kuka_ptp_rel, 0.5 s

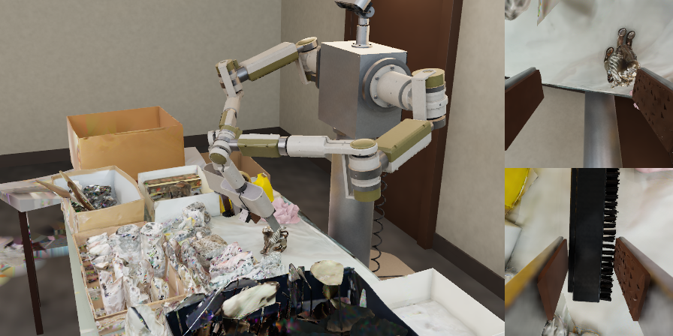R joints -20 95 -60 -98 -99 38, 423 -83 65, -28 -20 -94, -48 88 -5, 35. L joints 9 61 -73 -116 97 -67, 424 240 158, -53 -23 -82, 39 -92 0, 72. Camera 986 1676 890, -32 -88 -34, -94 34 0

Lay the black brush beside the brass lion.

R: PTP_REL {A1 1.60, A2 1.61, A3 1.17, A4 8.72, A5 7.19, A6 31.28}
R: GRIP(0.0)
L: GRIP(71.0)
